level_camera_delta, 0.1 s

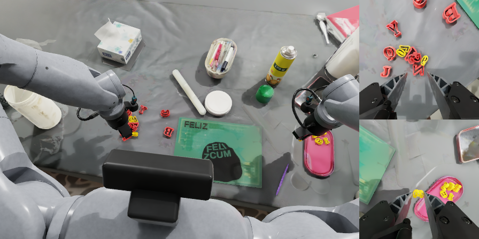R 403 791 311, 0 100 0, 91 0 43, 23. L -196 820 344, 1 100 0, 56 -1 -83, 44. Camera 864, 0 90 43, 100 0 0

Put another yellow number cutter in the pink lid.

R565518491500514500498 L504510498500500500501
